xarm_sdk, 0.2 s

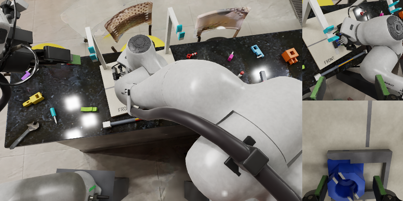R 453 68 50, 7 3 -100, 95 30 7, 68. L 344 239 422, 32 -53 -78, -12 -85 52, 73. Camera 75 5 917, 32 2 -95, 4 -100 -1
right.set_servo_cartesian([452.8, 67.9, 50.4, 175.7, -0.4, 107.8])
right.set_gripper_position(673)
left.set_servo_cartesian([344.0, 238.9, 421.6, 146.4, -19.6, 4.7])
left.set_gripper_position(722)

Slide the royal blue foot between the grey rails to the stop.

right.set_servo_cartesian([475.4, 70.0, 47.6, 173.9, 0.2, 107.8])
right.set_gripper_position(669)
left.set_servo_cartesian([344.0, 239.0, 421.4, 146.4, -19.6, 4.7])
left.set_gripper_position(723)
